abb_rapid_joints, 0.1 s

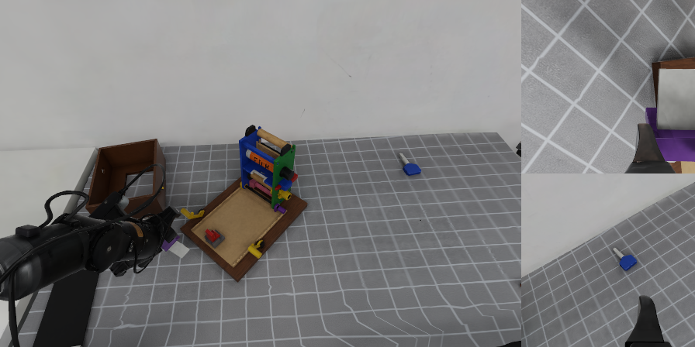R joints 7 48 -45 -27 40 54, 274 -325 315, 81 -18 -56, -39 -87 -29, 40. L joints -13 83 -30 5 16 -63, 287 241 93, 47 -11 -87, 58 -71 40, 31. Camera 11 38 597, 66 2 -75, 0 -100 -3
T_ROB_R: MoveAbsJ [7.4,48.3,-45.5,-26.6,40.5,53.8], vmax, fine, tool0;
T_ROB_R: g_MoveTo 39.9;
T_ROB_L: MoveAbsJ [-13.4,82.7,-30.5,5.0,15.6,-63.4], vmax, fine, tool0;
T_ROB_L: g_MoveTo 31.3;

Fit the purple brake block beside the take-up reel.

T_ROB_R: g_MoveTo 40.5;
T_ROB_L: MoveAbsJ [-14.3,84.9,-31.7,15.6,7.0,-63.6], vmax, fine, tool0;
T_ROB_L: g_MoveTo 0.0;
